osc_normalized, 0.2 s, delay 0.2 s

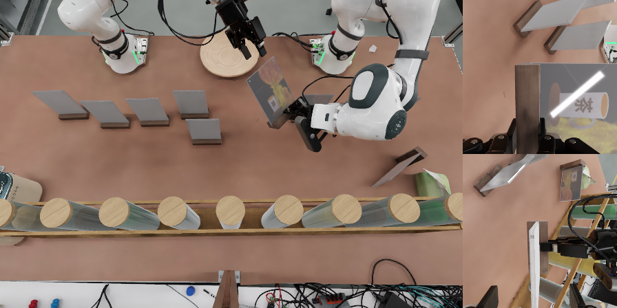R 325 89 436, 49 51 -71, 49 51 71, 74. L 442 213 290, -48 -51 -71, -49 -52 70, 24. Camera 874 19 1046, -35 0 -94, -1 100 0

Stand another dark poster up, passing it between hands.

[0.063, 0.038, -0.078, -0.001, 0.002, 0.009, 0.41, 0.000, 0.000, 0.000, 0.000, 0.000, 0.000, 0.99]
